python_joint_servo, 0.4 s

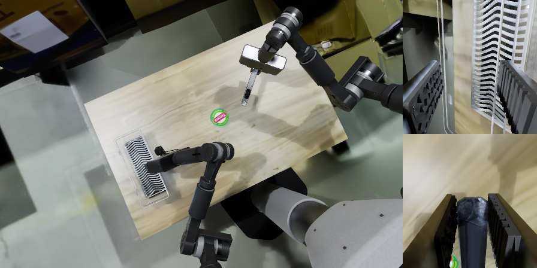R joints -51 93 78 -81 7 119 73, 568 -204 112, 1 0 -100, -86 -52 -1, 21. L joints -110 -98 143 -91 37 124 -16, 541 314 115, 34 63 -70, -17 -69 -71, 39. Camera 446 165 1169, 6 -6 -100, -64 -77 0
right.servo_j([-0.894, 1.619, 1.355, -1.412, 0.114, 2.071, 1.280])
right.gripper.move(0.021)
left.servo_j([-1.925, -1.715, 2.497, -1.594, 0.648, 2.162, -0.273])
left.gripper.move(0.039)

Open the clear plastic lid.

right.servo_j([-0.898, 1.581, 1.361, -1.443, 0.138, 2.090, 1.235])
right.gripper.move(0.000)
left.servo_j([-1.966, -1.693, 2.497, -1.632, 0.617, 2.206, -0.246])
left.gripper.move(0.038)
